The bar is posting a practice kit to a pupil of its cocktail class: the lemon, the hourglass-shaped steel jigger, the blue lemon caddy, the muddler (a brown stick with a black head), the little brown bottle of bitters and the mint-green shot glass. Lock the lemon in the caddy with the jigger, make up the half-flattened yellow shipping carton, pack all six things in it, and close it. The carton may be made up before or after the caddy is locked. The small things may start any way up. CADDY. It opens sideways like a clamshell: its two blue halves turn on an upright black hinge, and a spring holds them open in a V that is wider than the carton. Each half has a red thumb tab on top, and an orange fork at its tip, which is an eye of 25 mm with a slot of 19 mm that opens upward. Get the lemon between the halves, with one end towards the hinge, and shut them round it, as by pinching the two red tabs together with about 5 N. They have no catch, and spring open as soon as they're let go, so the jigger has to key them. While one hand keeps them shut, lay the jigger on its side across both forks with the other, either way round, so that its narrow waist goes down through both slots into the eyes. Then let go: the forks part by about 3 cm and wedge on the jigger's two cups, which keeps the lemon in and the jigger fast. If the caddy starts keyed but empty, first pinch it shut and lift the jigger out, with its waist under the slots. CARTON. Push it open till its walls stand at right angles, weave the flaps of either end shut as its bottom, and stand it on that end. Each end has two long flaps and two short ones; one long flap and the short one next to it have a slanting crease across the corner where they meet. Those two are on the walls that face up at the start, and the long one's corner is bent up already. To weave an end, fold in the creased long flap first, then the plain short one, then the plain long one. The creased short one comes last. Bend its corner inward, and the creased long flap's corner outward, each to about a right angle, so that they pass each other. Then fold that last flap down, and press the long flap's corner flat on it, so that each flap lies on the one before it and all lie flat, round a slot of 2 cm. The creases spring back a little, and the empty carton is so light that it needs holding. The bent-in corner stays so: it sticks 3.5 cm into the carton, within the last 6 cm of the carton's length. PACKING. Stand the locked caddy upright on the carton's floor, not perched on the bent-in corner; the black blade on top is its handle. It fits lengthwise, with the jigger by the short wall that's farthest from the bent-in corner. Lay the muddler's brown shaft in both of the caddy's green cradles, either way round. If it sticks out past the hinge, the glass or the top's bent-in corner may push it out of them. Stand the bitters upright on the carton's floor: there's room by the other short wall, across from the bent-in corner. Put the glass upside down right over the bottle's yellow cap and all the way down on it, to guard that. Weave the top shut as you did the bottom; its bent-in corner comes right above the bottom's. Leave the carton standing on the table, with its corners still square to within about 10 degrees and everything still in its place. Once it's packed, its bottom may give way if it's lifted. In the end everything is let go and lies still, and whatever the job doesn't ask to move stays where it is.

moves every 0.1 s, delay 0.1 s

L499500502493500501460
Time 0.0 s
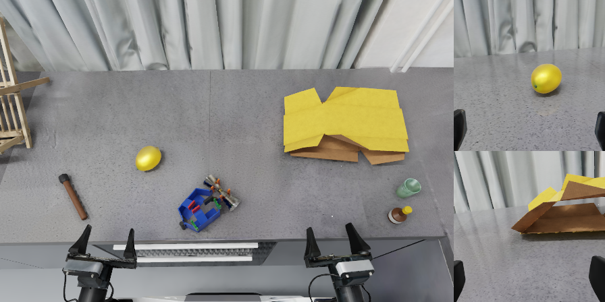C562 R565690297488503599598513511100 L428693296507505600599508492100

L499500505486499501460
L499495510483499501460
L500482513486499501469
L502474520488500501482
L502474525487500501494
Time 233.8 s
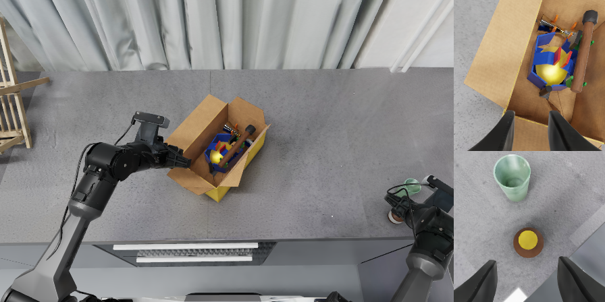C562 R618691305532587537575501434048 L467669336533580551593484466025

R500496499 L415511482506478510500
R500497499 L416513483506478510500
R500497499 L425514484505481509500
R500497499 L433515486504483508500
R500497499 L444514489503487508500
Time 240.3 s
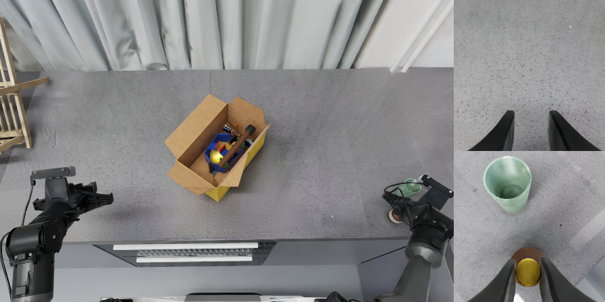C562 R623700310533586538576500434019 L418672316495571570600499508025

R500506499 L493510509496499502500
R500505499 L492510509496498502500
R500506499 L492510509496498502500
R500506499 L492510509496498502500
R500506499 L492510509496499502500
R500505499 L492510509496499502500
R500505499 L492510509496498502500
R500505499 L493510509496498502500
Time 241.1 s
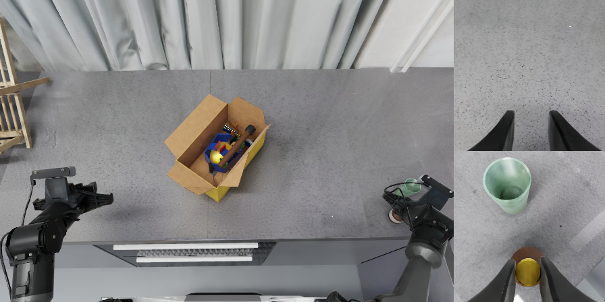C562 R623700310533586538575500434019 L418672316495571570600499508025

R500505499 L493510509496498502500
R500505499 L492510509496499502500
R500505499 L492510509496499502500
R499505499 L492510509496499502500
R499505499 L493510509496499502500
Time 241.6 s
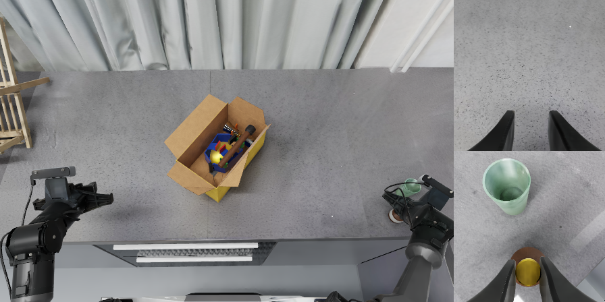C562 R623700310533586539575500434019 L418672316495571570600499508025

R499505499 L493510509496499502500
R499505499 L493510509496498502500
R499505499 L493510509496498502500
R498489499 L492510509496498502500
R497473499 L492510509496499502500
R488453502503497497490 L492510509496499503500
R480435506509494493490 L492510509496499502500
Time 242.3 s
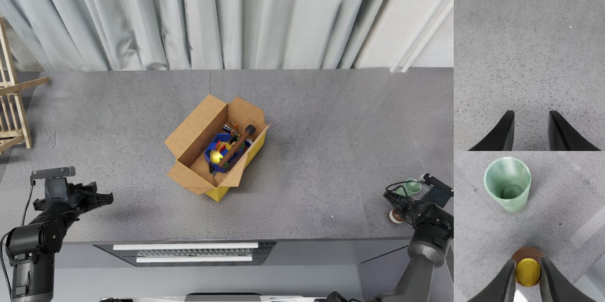C562 R622698310532587537576500434019 L418672316495571570600499508025

R469423510515490489490 L493510509496499502500
R462416512518488488490 L492510509496499502500
R458414513519486488490 L493510509496499502500
R456414513520486489490 L493510509496498502500
R456414512520485490490 L493510509496498502500
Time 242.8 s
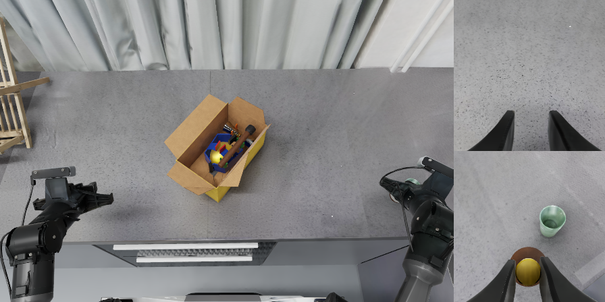C562 R608667316534573559586501450019 L418672316495571570600499508025

R456414511520485491490 L492510509496498502500
R452416511520483492490 L492510509496499502500
R448419512519481493490 L492510509496499502500
R438436513515476495490 L492510509496499502500
R430453513512473496490 L493510509496499502500
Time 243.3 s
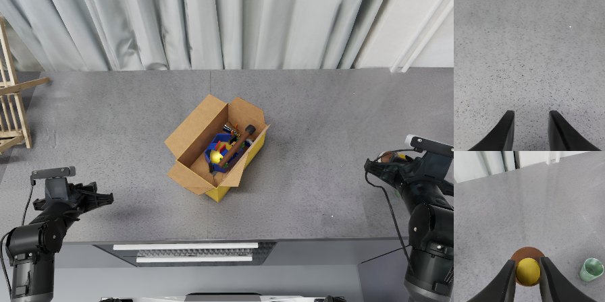C562 R587638322519555581597502476019 L418672316495571570600499508025

R425472516507470497490 L493510509496499502500
R422482517504469497490 L493510509496498502500
R420485517503470497490 L492510509496498502500
R417484516503469498490 L492510509496498502500
R416482515505471498490 L492510509496499502500
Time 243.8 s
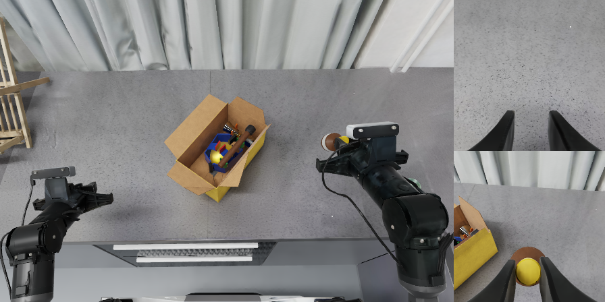C562 R557635328487555582599500516019 L418672316495571570600499508025

R416481514506472498490 L493510509496499502500
R416484513506474499490 L492510509496499502500
R417485512506476499490 L493510509496499502500
R423498511504477498490 L493510509496498502500
R428509508502477497490 L493510509496498502500
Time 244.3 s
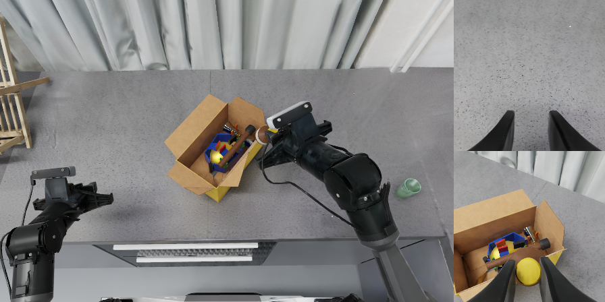C562 R519639335459560569583495555019 L418672316495571570600499508025

R436519506500477496490 L492510509496498502500
R440522504499478496490 L492510509496499502500
R447518503500481498490 L492510509496499503500
R453514501501483499490 L492510509496499502500
R460506499503485501490 L493510509496499502500
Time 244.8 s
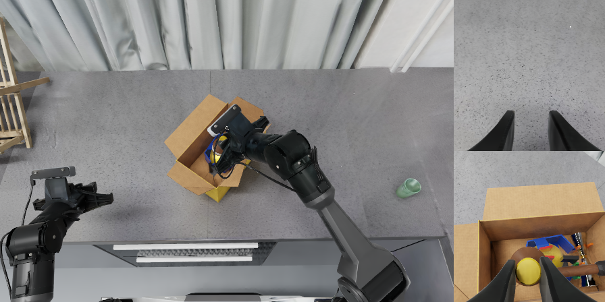C562 R497658339450572549565493576019 L418672316495571570600499508025

R465500499504487502490 L492510509496499502500
R470493498504489504490 L493510509496499502500
R473489497504491504490 L493510509496498502500
R482479495505494506490 L493510509496498502500
R489471493506496506490 L492510509496498502500
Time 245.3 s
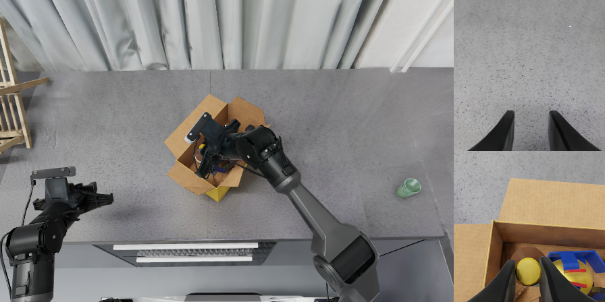C562 R485672342448577537552494585019 L418672316495571570600499508025

R494465491506498507490 L492510509496499502500
R496463491506498508490 L492510509496499502500
R497464491506499507490 L492510509496499502500
R497464491506499507490 L493510509496499502500
R497465491506499507490 L493510509496499502500
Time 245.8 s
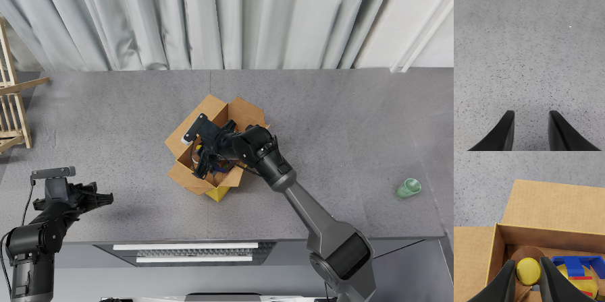C562 R483673342448577536551494586019 L418672316495571570600499508025

R497465491506499507490 L493510509496499502500
R497465491506499507490 L493510509496498502500
R497465491506499507490 L492510509496498502500
R497465491506499507490 L492510509496498502500
R498467492505499506490 L492510509496499502500
R499474494504500505490 L492510509496499502500
R500485496502500503490 L492510509496499502500
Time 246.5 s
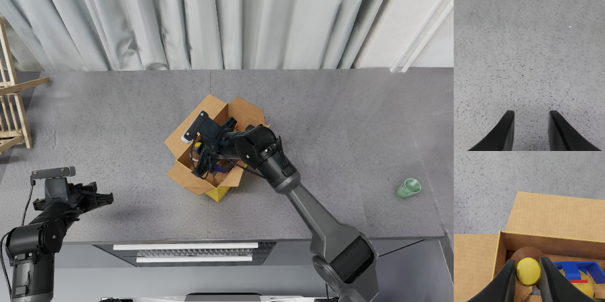C562 R483666341444573539550492586019 L418672316495571570600499508025

R500494497 L493510509496499502500
R500496498 L493510509496498502500
R500496498 L493510509496498502500
R500496499 L492510509496498502500
R500496499 L493510509496499502500
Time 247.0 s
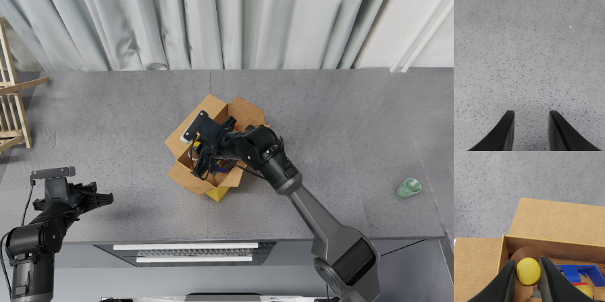C562 R482665341444573539550492586019 L418672316495571570600499509025

R500497499 L493510509496499502500
R501496499 L493510509496499502500
R501496499 L493510509496499502500
R501496499 L492510509496499502500
R501497499 L492510509496499502500
R501497499 L493510509496499502500
R500498499 L493510509496499502500
L493510509496498502500
L492510509496498502500
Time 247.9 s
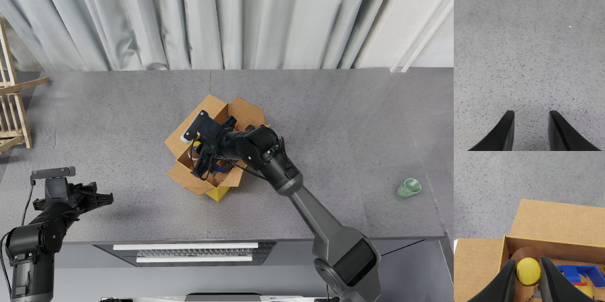C562 R482665340443572539550493586019 L418672316495571570600499508025

L492510509496498502500
R500510501498500498490 L493510509496499502500
R500521502496500496490 L493510509496499502500
R500525503495500495490 L492510509496499502500
R499527503495500495490 L492510509496498502500
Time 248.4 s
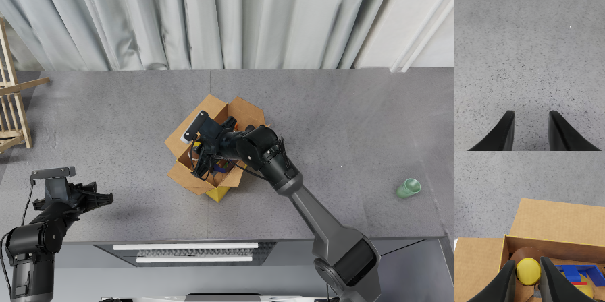C562 R482666340444573539550493586019 L418672316495571570600499508025

R499527503494500494490 L493510509496498502500
R499526502494500494490 L493510509496498502500
R499527502494500494490 L492510509496499502500
R499528503495500494490 L492510509496499503500
R500528503495500494490 L492510509496499503500
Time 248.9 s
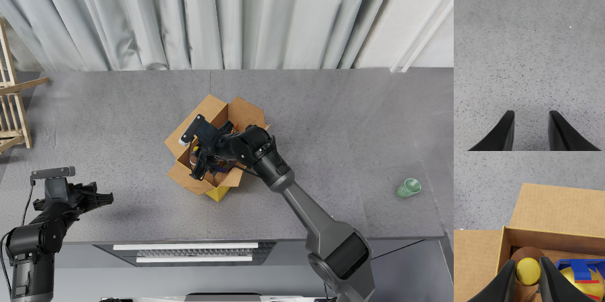C562 R481674341447578534550496587019 L418672316495571570600499508025

R500529502495500494490 L493510509496499502500
R501531502494500493490 L492510509496498502500
R501531502494500493490 L492510509496498502500
R501532501494500493490 L492510509496499502500
R501531501494500493490 L492510509496499502500
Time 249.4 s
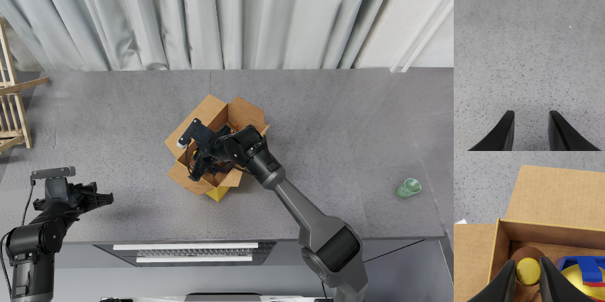C562 R480682342451581531549497587019 L418672316495571570600499508025

R501530500494500493490 L492510509496499502500
R502530500494500493490 L493510509496499502500
R503526500495499494490 L493510509496499502500
R503522499496499495490 L493510509496498502500
R504519499497499496490 L492510509496498502500
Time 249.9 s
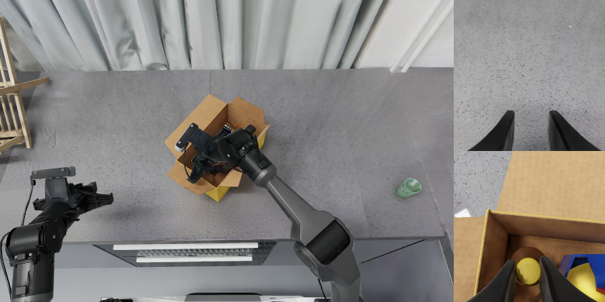C562 R480690343454585526550500587019 L418672316495571570600499508025

R504519498497500496490 L492510509496498502500
R503516499498500497490 L492510509496499502500
R503516499498499497490 L493510509496499502500
R503516499498499497490 L492510509496498502500
R503516498498499497490 L493510509496498502500
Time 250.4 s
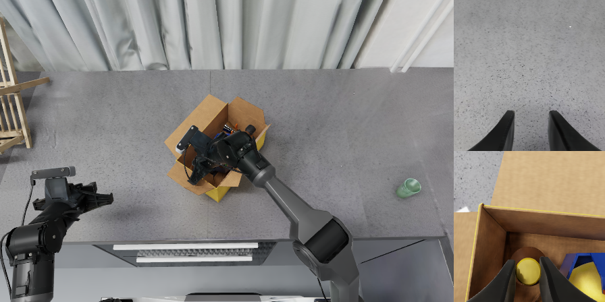C562 R480694343455586526550500587019 L418672316495571570600499508025

R502514499498499497490 L492510509496498502500
R501513500498499497490 L492510509496499502500
R501511501499499498490 L492510509496499502500
R500510501 L492510509496499502500
R501508500 L493510509496499502500
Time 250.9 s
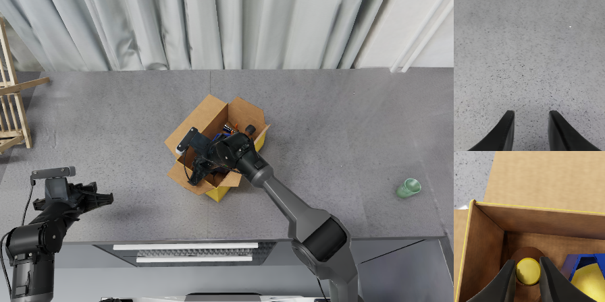C562 R479696344456586526550500587019 L418672316495571570600499508025

R502508499 L493510509496499502500
R502509498498499498490 L493510509496499502500
R502509498498499498490 L493510509496498502500
R502508498498499498490 L493510509496498502500
R503508497498499497490 L492510509496498502500
R503508497498499497490 L492510509496499502500
